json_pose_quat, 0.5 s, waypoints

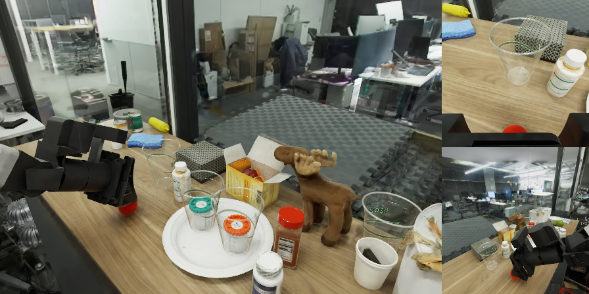R 526 177 42, 80 27 -53, 32 -95 0, 40. Camera 301 -334 426, 65 62 -45, 69 -72 0
{"arm": {"position": [0.526, 0.177, 0.042], "rotation": [0.078, -0.864, -0.141, -0.477], "gripper": 0.040}}

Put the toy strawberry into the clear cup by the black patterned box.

{"arm": {"gripper": 0.032}}
